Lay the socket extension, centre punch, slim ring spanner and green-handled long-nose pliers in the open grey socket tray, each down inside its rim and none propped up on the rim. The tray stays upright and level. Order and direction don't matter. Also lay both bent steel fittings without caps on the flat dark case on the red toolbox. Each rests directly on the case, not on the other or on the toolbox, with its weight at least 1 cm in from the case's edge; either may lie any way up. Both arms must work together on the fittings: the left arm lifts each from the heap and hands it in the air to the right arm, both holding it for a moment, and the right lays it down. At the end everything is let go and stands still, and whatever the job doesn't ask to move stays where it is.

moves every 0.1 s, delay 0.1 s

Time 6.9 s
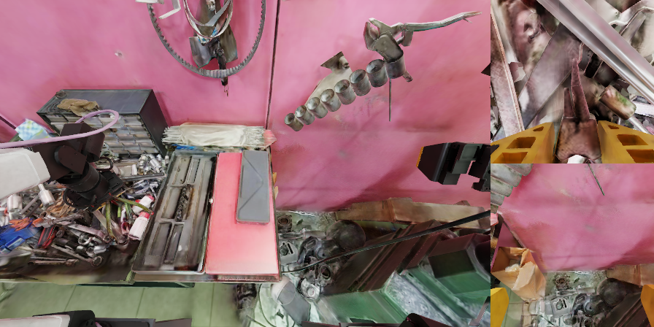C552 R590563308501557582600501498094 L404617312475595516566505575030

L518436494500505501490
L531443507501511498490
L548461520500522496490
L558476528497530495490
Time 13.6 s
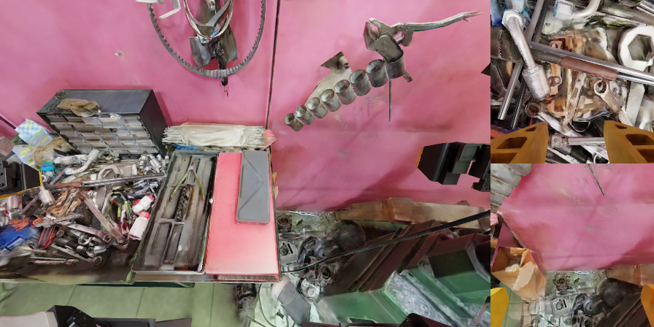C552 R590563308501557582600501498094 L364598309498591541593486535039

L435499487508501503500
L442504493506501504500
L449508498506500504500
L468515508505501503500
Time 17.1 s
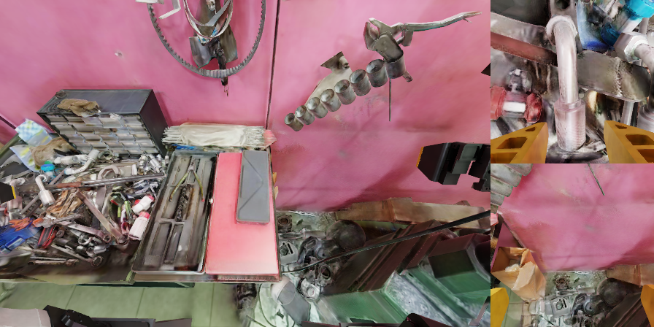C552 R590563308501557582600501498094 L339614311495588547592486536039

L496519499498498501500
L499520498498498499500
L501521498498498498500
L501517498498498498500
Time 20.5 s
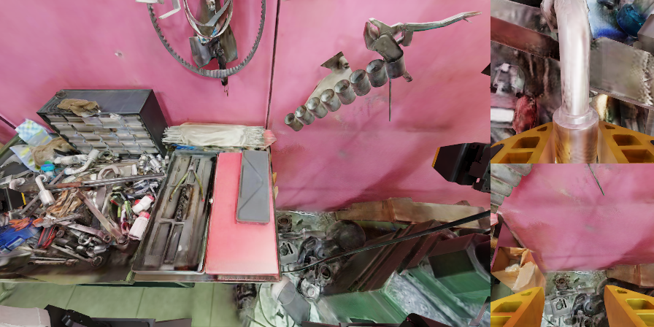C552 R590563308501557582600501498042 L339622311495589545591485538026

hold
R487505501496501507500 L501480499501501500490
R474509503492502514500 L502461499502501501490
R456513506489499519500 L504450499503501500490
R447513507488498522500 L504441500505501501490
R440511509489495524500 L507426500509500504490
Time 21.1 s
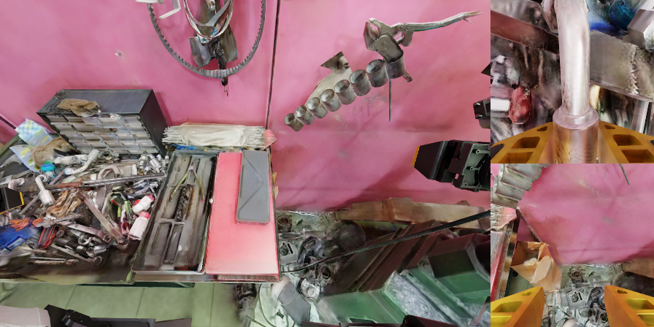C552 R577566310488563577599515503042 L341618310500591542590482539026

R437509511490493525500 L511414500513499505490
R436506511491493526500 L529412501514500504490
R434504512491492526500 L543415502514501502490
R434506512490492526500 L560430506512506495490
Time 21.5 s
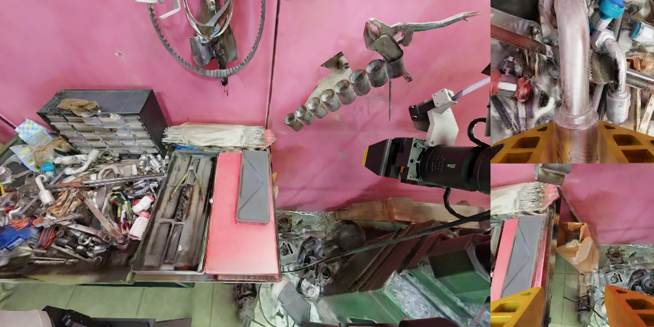C552 R557572313466568565592537509042 L346599308496588547590483540026

R434508512489492525500 L573444511510510487490
R434509511489492525500 L582465514507512482490
R434510510488492525500 L585477514506511480490
R434509510488491525500 L587479513506510481490
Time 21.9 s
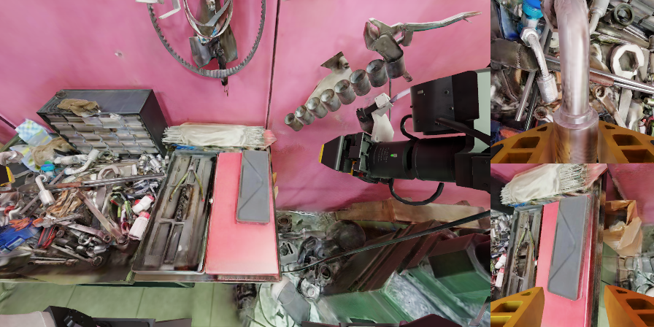C552 R539576315448567554583555511042 L365591311511587549591471531026

R434510509488491525500 L588479511506510481490
R434509509488490525500 L585477514508510481490
R433508508488490525500 L583477516509509481490
R433503509489489526500 L583477516509509480490
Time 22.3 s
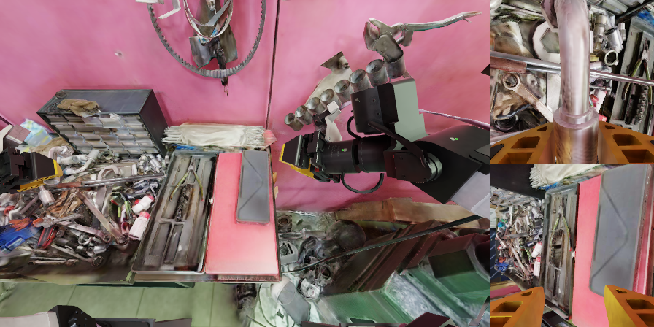C552 R517582319428559537566575508042 L396591316535583545586453519026

R433498510490489526500 L583476518509509480490
R433496509491489526500 L582474519509509480490
R433494509491489526500 L582473519509509479490
R437495509491489525500 L582474518509510478490
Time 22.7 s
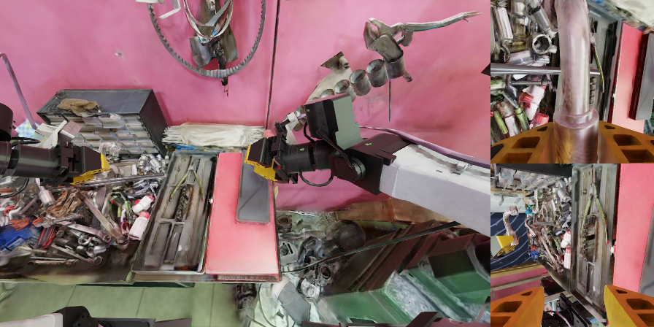C552 R499588321416548524550586502042 L419591319551576539580441511026

R441496509492490523500 L583474517508511478490
R450499508494493518500 L576476514508511479490
R457501507496495513500 L570477512507510480490
R465502505499497507500 L555486505502508485490
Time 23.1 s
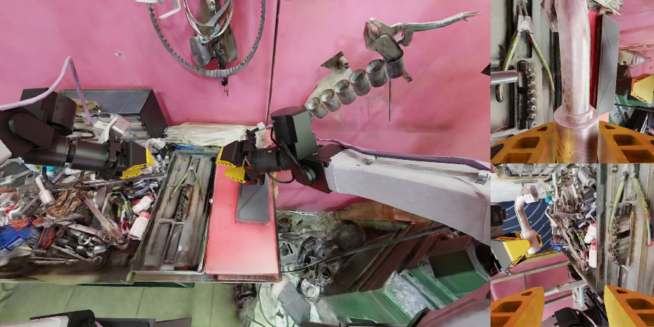C552 R481594323407535512534594494042 L447590322569565531568427501026

R470504506501498503500 L545495499498507489490
R481503504 L533507490492505496490
R489501504 L526517482487504501490
R495500504 L521516483490504503490
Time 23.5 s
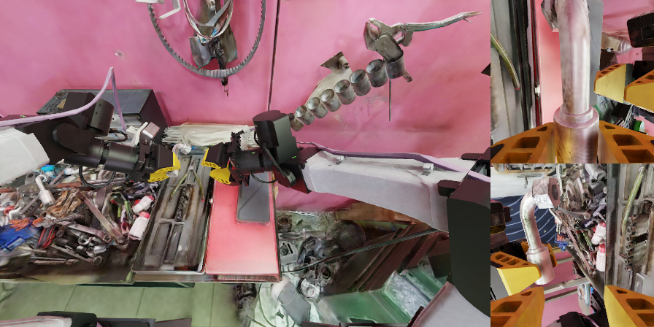C552 R475595323406533510532594494042 L459595319573565519566425505026

R496499504 L518513486492505503490
R496499503 L511505493497503501490
R496499503 L506498499
R496500503 L503493501502501498490
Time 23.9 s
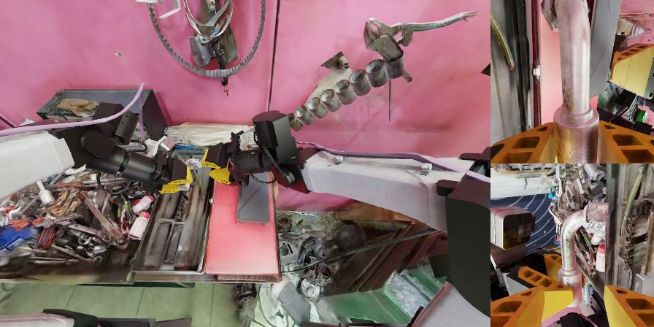C552 R475595324406533510532594494042 L463600315571570510569428509026

R496499503 L502491502503501498490
R496500503 L502491502503501498490
R496500503 L503491502503501498490
R496500503 L503491502503501497490
R496500503 L503490502503501497490
R496500503 L503491502503501497490
R496500502 L503491502503501497490
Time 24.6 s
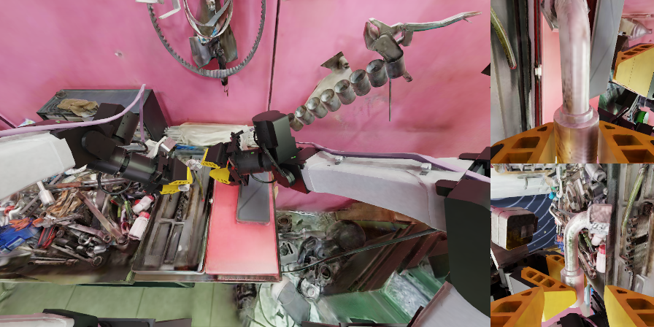C552 R474595324406533510532595494042 L463601315571570511569429510026

R497500501 L503490502503501497490
L503491502503501497490
L503491502503501497490
L503491502503501497490
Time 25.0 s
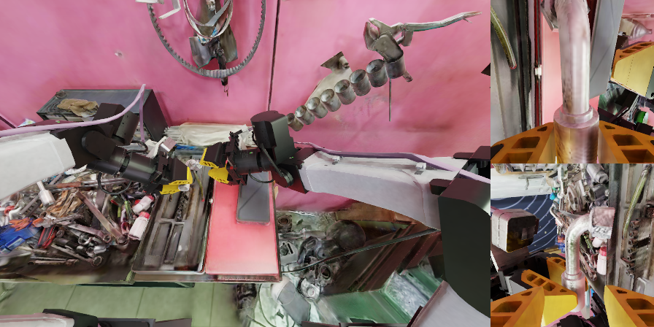C552 R474595324406532511532595495042 L463601315571570511569429510026

L503491502504501497490
L503490502504501497490
L503491502504501497490
L503490502504501497490
L503490502504501497490
R492500502500501501500 L503490502504501497490
R484501504500502503500 L503490502504501497490
R477503504500502503500 L503490502504501497490
R475504503 L503490502503501497490
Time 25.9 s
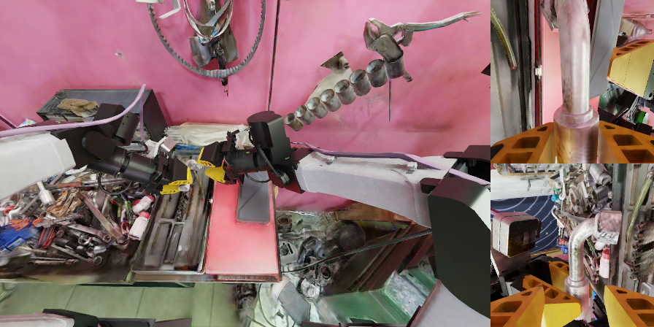C552 R470596325405531511530595495042 L463601315571570511569428510026

R478503502 L503491501503501498490
R483501503 L502491501503501498490
R486502503 L502491501503501498490
R488503504 L502492501502501498490
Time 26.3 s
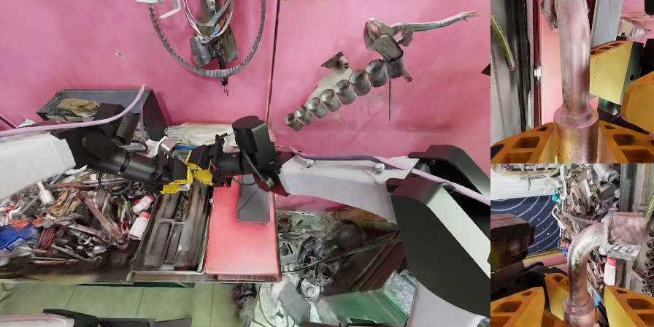C552 R463597325405530511529595495042 L463601315571569511569428509026

R487504503500500500500 L502492501503501498490
R486504502 L502491501503501498490
R490502500 L502492501503501498490
R495503497 L502492501503501498490
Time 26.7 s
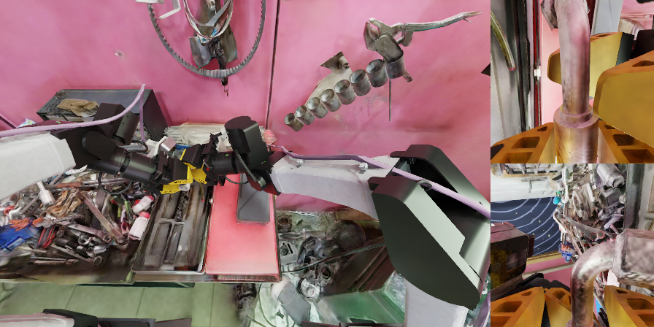C552 R459598327405529512529596495042 L463601315571569511569428509026

R498503495 L502492501503501498490
R498503495 L502491501503501498490
R498503495 L502491501503501498490
R498503495 L502492501503501498490
R498503495 L502492501503501498490
R498503495 L502492501503501498490
R498502495 L502492501503501498490
R498502495 L502492501503501498490
R499502496 L502493501
R499502496 L501494501
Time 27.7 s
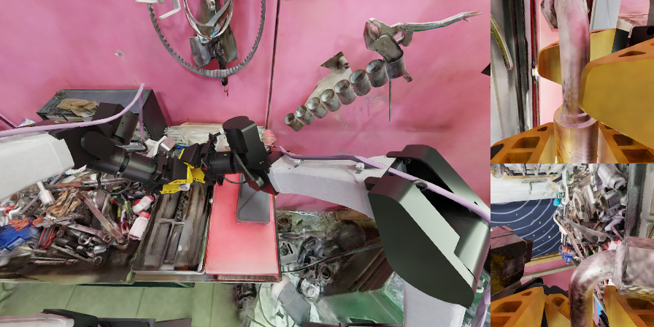C552 R459598327405529513529596495042 L464599315572569511568427509026

R499502496 L501496502
R499502496 L500498502
R499503496 L500498502
R499502496 L500498502
R499502496 L500498502
R499502496 L500498502
R500502496 L500498502
R499502496 L500498502
R500502496 L500498502
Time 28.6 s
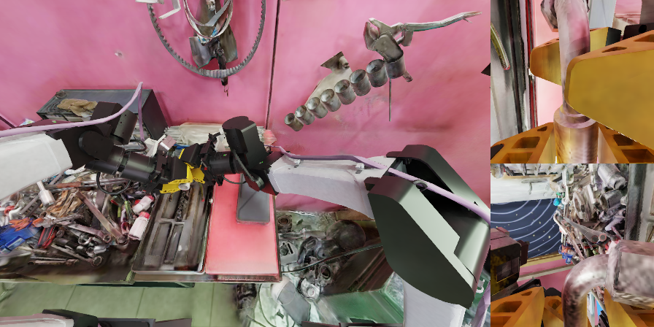C552 R459598327405529513529596495042 L464599315572568511568427508026

R500502496 L501498502
R500502496 L501499502
R499502496500498500460 L500498502
R500502496500498500460 L500498502
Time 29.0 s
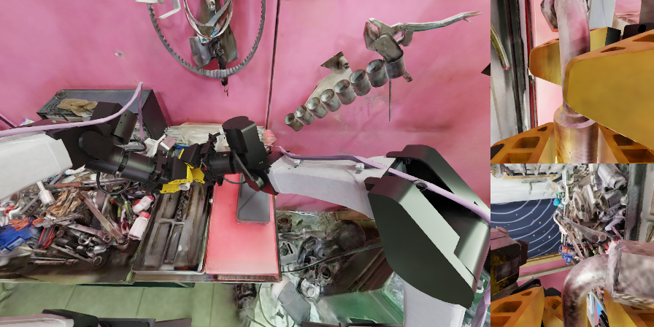C552 R458598327405529513529596495020 L464599315573568511568427507026

R500502497500498500480 L500499502
R500502497500498500486 L500499502
R500502497500498500486 L500499502
R500502497500498500486 L500499502
R500502497 L500499502
R500502497 L500499502
R500502497 L500499502
R500502497 L500499502
R500502497 L500499502
R500502497 L500499502
R500502497 L500499502
R500502497 L500499502
R500502497 L500499502
R500501497 L500499502
R500501497 L500499502
R500502497 L500499502
R500502497 L500499502
R500502497 L500499502500500500514
R500502497 L500499502500500500513
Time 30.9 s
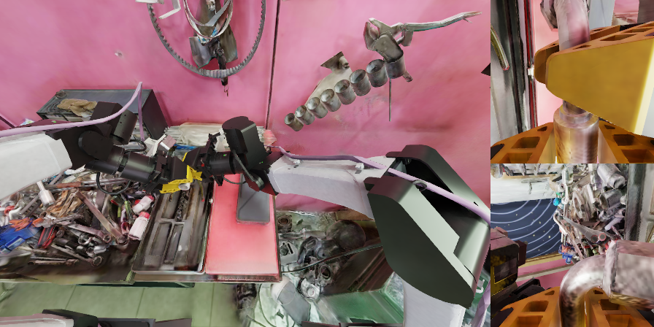C552 R458598327405529513529596494015 L464599315573568511567427507026

R500502497 L500499502500500500511
R498498498 L500500503
R498494500 L500501503
R498494500 L500501503
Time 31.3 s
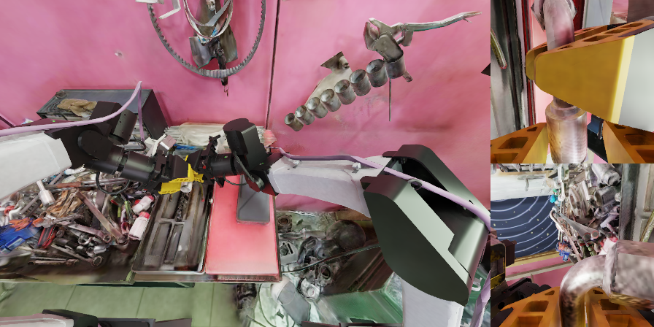C552 R459600326405530511530595494015 L464598315573567511567426507038

R498494500 L490486499502501500500
R498494500 L480472495503503498500
R516499504503500490490 L476472496502501500500
R536504510504500479490 L477480495500500501500
R556504520505500469490 L486501486494501503500
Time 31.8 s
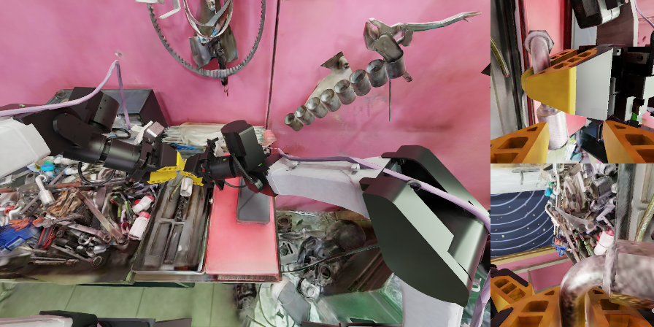C552 R459604323407536506535593494015 L459589318574565517565424501038

R569494530507501466490 L491515480488501503500
R577486541509504464490 L494518480488501503500
R581490541509505462490 L495517483489501503500
R576495535508504461490 L496517484489501503500
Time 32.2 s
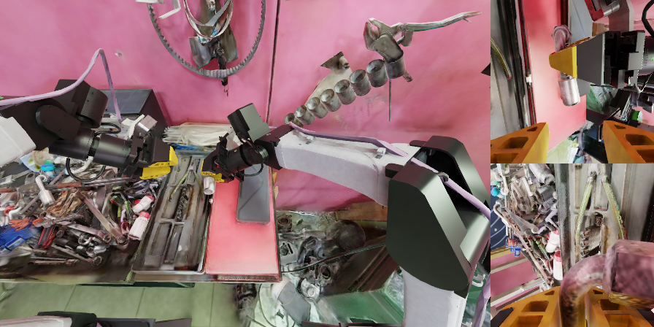C552 R476605331424565505565576500015 L457586318574565518566425500038

R571503531506504461490 L496517484489501503500
R566516528503505465490 L496516485489500503500
R565523525500506469490 L496516485490500503500
R565525522499507470490 L496516485490500503500
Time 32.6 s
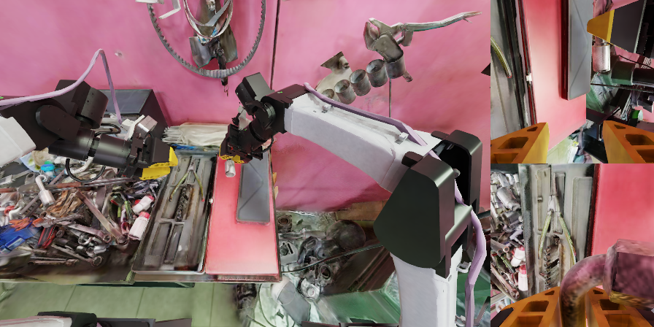C552 R488605338445583509584555506015 L457587318574565518566425500038

R566520525501508471490 L496516485490500503500
R555514525503508475490 L496516485490500503500
R544511524504508480490 L496516485490500503500
R527510521504506491490 L496516486490500503500
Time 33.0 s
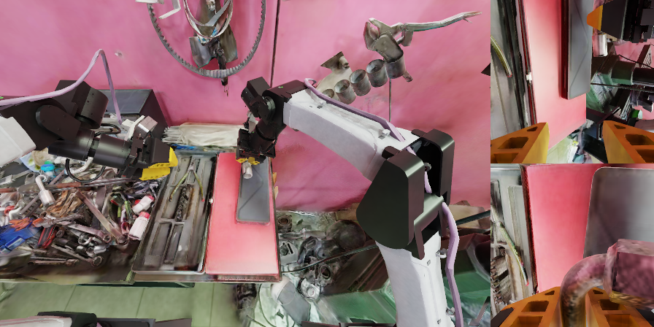C552 R499611342463593510593536505015 L457587317574565517566425501038

R516510520504505500490 L496515488492500503500
R511513517503506500490 L497513492494500502500
R510516515503507499490 L497511495495500502500
R512508516504508498490 L497510496496500502500
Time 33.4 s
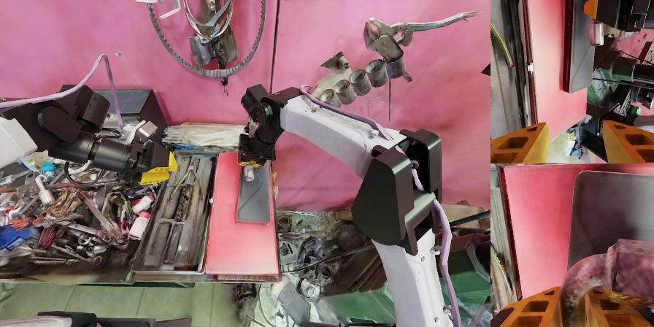C552 R499617343463593509593536506015 L457588315574566514566425504038

R514504516503508498490 L497509496496500502500
R516499516503508497490 L497509497496500502500
R515497516503508497490 L497509497496500502500
R516497515502508497490 L497509497496500502500
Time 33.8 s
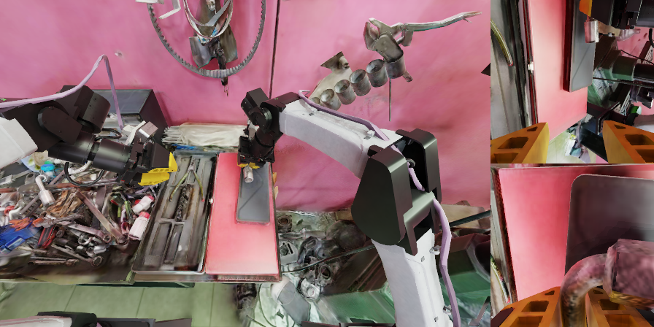C552 R499618343463592510593537506015 L457588315574566513566425504038

R516497515502508497490 L497509497496500502500
R516497515502508497490 L497509498496499502500
R516496515502508497490 L497509498496499502500
R516496515503508497490 L497509498497499502500
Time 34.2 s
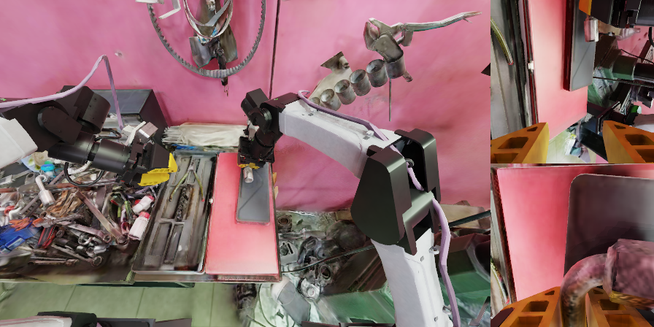C552 R499619344463592510593536506015 L457588315574566513566425504038

R513496512503507497490 L497509498497499502500
R514496512502507497490 L497509498496499502500
R513496511502506498490 L497509498497499502500
R513496511502506498490 L497508498497499502500
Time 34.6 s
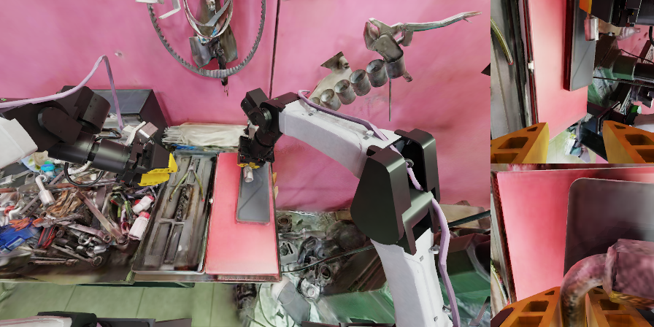C552 R499619344464593510593536505015 L457588315574566513566425504038

R513496511502506498490 L497508498497499502500
R513496511502506498490 L497508498497499502500
R513496511502506498490 L497508498497499502500
R513496511502506498490 L497508498497499502500
R512496510502505498490 L498508499497499502500
R508496508502504498490 L498506499497500501500
R504496505 L499504499
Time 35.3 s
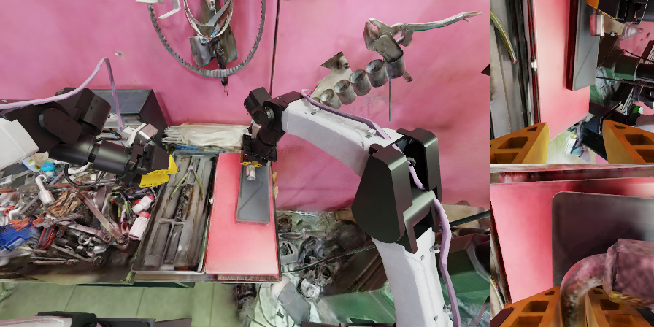C552 R502619346466593513594534501015 L457589314573567513567426505038

R500495502 L499504499
R500496501 L500503500
R499496501 L500503500
R499496501 L500503500
R499496501 L500503500
R499496500 L500503500
R499497500 L500503500
R500497500 L500503500
R500497500 L500503500
R500497500 L500502500
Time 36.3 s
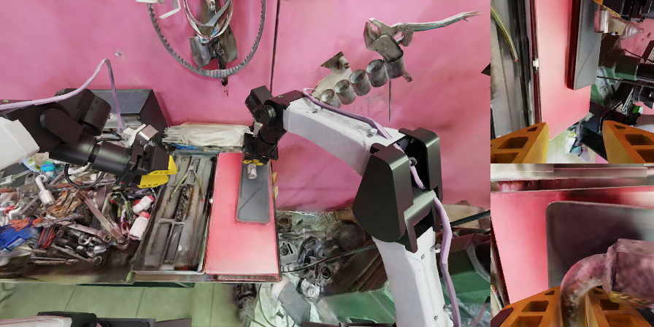C552 R502618347466593514594534500015 L456590314573568512567426506038

R500497500
R500497500
R500497500
R500497500
R500498500
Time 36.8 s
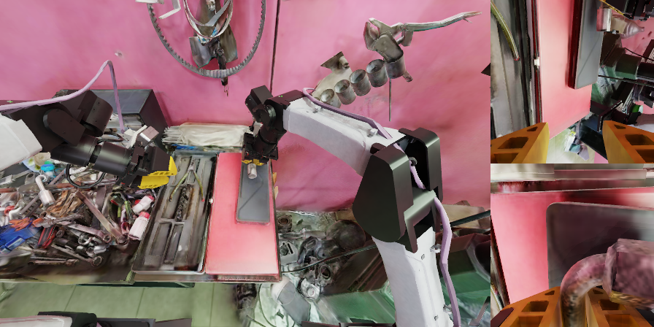C552 R502618347466593514594534500015 L456591314573568511567426507038

hold
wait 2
R500499499500500500515
R500499499500500500515
R500499499500500500513
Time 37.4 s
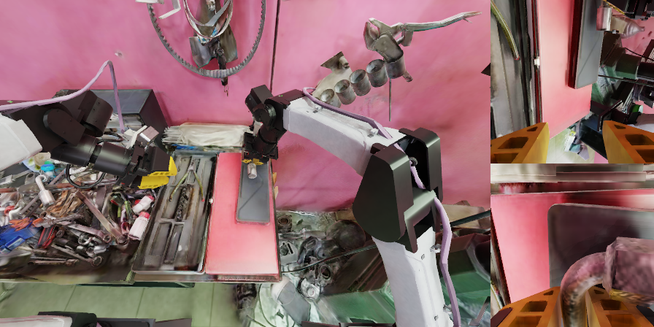C552 R502618347466593515594534500028 L456591314573568511567426507038

hold
R501501498
R501501498
R507489494499500499500 L482502500502497506500
R513478490498499498500 L464506498503495512500
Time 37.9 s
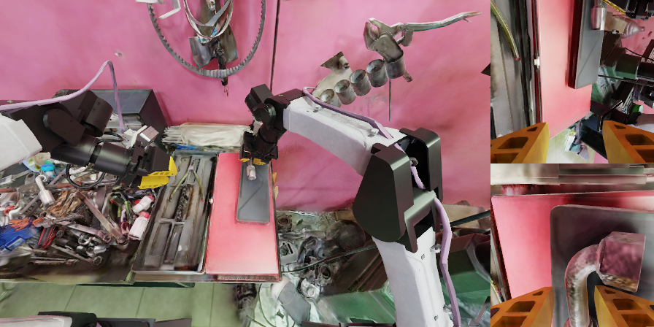C552 R502618347466593515594534500028 L456591314572568511568427507038

R519463489501500499500 L439507499505490519500
R523450490506501500500 L424506498508488523500
R531444486510502501500 L416502498510487525500
R537448480512502500500 L414501499510486526500
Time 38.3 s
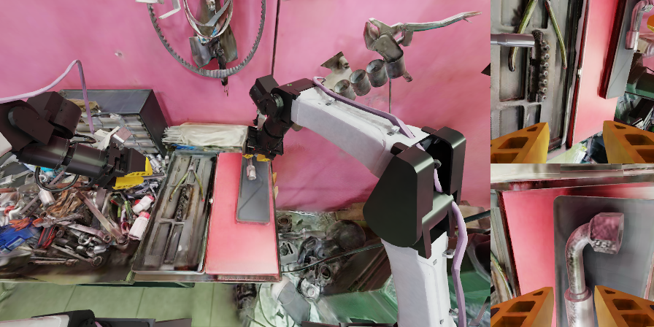C552 R507605344465592518594535499029 L433593316556579526578440515038

R535462476510502499500 L415501500509486526500
R530473479508501499500 L414501501509486526500
R518488489505500499500 L411498504511485527500
R510499496502499498500 L408495508512484529500
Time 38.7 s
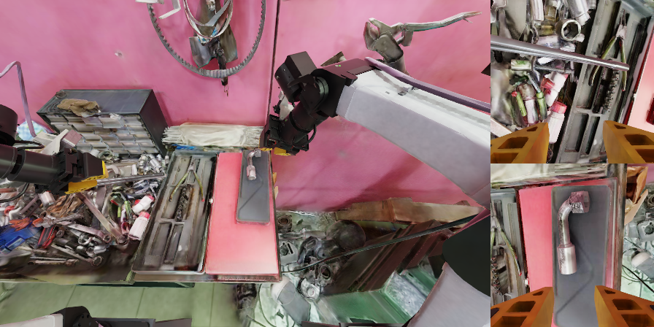C552 R517592337465590527593537499029 L405596315531587538586457528038

R504506501 L413494507512483529500
R503508500 L418493506512483529500
R503508500 L425495504509489522500
R502508500 L430498502506495514500
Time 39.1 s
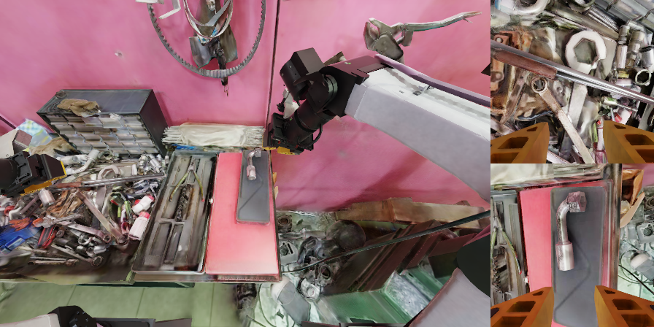C552 R517592337465590528593536499029 L379595316502587549588475541038

R502508500 L435501505504497510500
R502508500 L439502511504497509500
R502508500 L461511515504499506500
R502508500 L477519517503500503500
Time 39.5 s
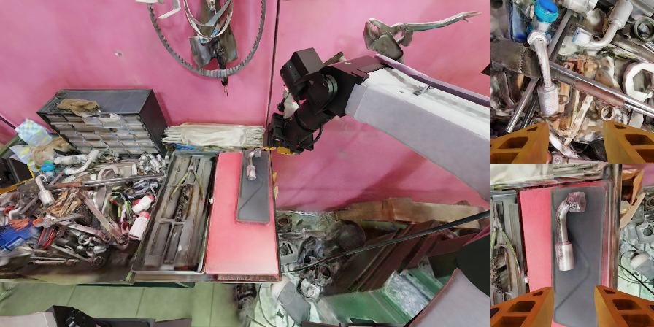C552 R517592337465590528593536500029 L360598316494587549586480546038

R502507500 L489515514502501502500
R502506500 L494508510
R501504501 L497501506503501502500
R501503501 L498499505503500502500
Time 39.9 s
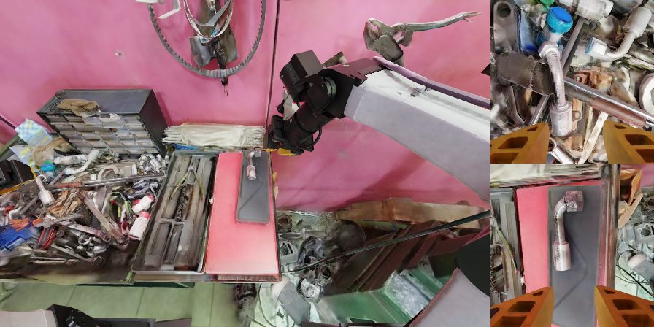C552 R518593337466590527594535501029 L358602318494587549587480546038

R501503500 L499499505502500502500
R501503500 L500499504
R501503500 L500500504
R501502501 L500500503
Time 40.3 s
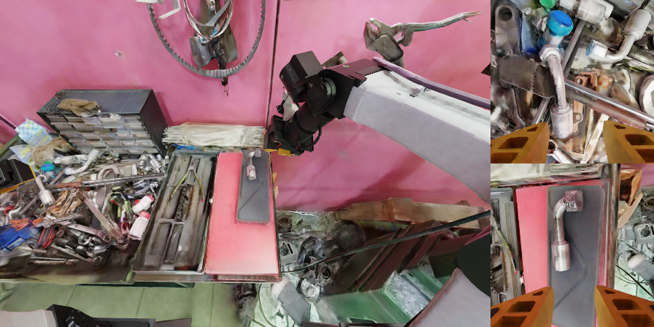C552 R518593337466590527594535501029 L357602318493587549587480546038

L500500503
L500500503
L500500503
L500500503
L500500502
hold
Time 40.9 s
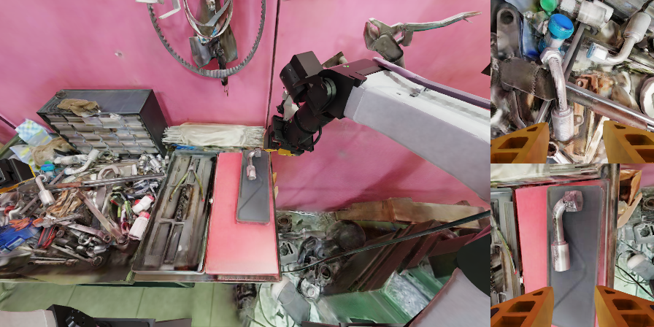C552 R518593337466590527594535501029 L357602319493586550587481546038

hold
hold
hold
L496506505500499500484
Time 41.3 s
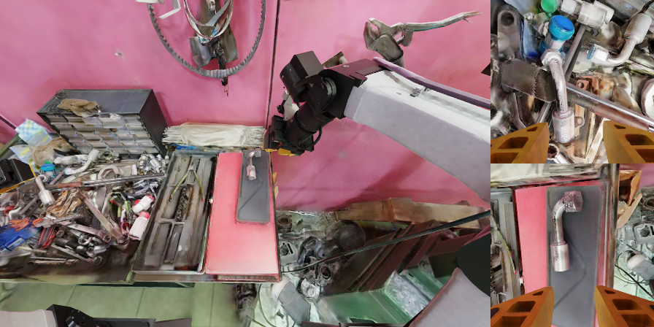C552 R518593337466590527594535501029 L357602319492586550587481546038

L491512510501498501484
L488518513500498501491
L486524514
L490526510
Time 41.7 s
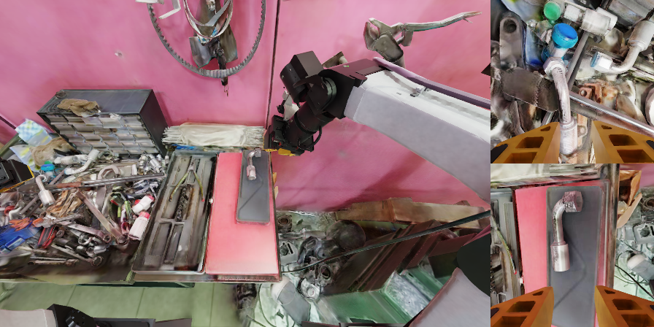C552 R518593337466590527594535501029 L354605321491586551587481546022

L493523508498499500500
L495519506
L496518506
L497520505499500499500
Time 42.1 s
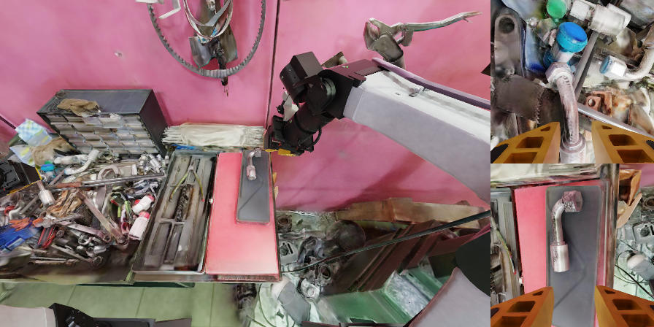C552 R518593337466590527594535501029 L353610323490586550587482547022

L498521504499501497500
L499517503499501497500
L500512502
L501507501
